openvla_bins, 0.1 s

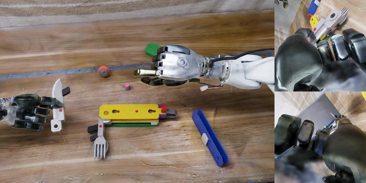R 8 -39 827, -80 15 58, 58 42 70, 22, tips -9 -143 243, -9 -173 244, 5 -144 145, 30 -140 147, 46 -147 132. L -213 41 855, 100 8 -2, -1 44 90, 11, tips -42 154 229, -42 175 229, -22 150 141, 1 149 140, 15 160 128. Camera 881, 0 -57 -82

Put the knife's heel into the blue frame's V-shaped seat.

128 128 128 128 128 128 57 128 128 128 128 128 128 128 128 128 128 128 128 128 128 128 138 126 126 127 135 122 0 128 128 128 128 128 128 128 128 128 128 128 128 128 128 128
